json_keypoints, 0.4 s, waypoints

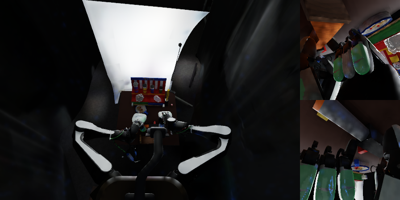R 357 -102 36, -19 70 -69, -95 5 31, 50, tips 45 110 70, 47 35 76, 21 76 6, 35 74 -11, 48 72 -25. L 366 11 23, -2 -65 -76, 100 -4 0, 21, tips 31 -94 72, 31 -46 74, 20 -73 13, 36 -71 1, 49 -73 -16. Camera -101 -20 1123, 54 0 -84, 0 -100 1
{"right": {"points": [379.9, -185.6, 118.5, 390.9, -103.3, 25.1, 324.1, -99.8, 46.7], "thumb": [45.2, 109.5, 69.9], "index": [47.2, 34.9, 75.5], "middle": [21.5, 76.0, 5.6], "ring": [34.6, 73.5, -10.5], "little": [48.1, 72.5, -25.0]}, "left": {"points": [368.5, 88.4, 114.1, 385.9, 9.7, 22.9, 345.4, 11.4, 22.7], "thumb": [30.8, -93.6, 72.2], "index": [31.4, -46.1, 74.2], "middle": [19.9, -73.0, 13.4], "ring": [35.8, -71.5, 1.3], "little": [48.9, -72.9, -15.8]}}

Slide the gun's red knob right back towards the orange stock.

{"right": {"points": [381.2, -152.9, 114.8, 392.4, -68.9, 21.5, 319.6, -66.2, 47.2], "thumb": [45.2, 109.4, 69.9], "index": [47.2, 35.0, 75.5]}, "left": {"points": [368.1, 88.6, 114.1, 375.1, 10.4, 22.8, 355.2, 11.2, 22.8], "index": [31.4, -46.2, 74.2]}}
